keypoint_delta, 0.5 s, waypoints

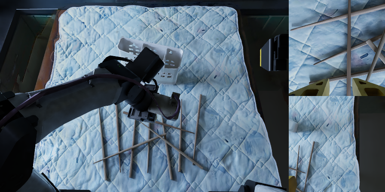R 301 387 274, -2 88 47, 100 2 1, 94. L 20 620 250, 39 92 1, -27 13 -95, 24. Camera 698, -2 90 44, 100 2 0

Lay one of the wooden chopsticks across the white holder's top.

L513553509480499476479511468
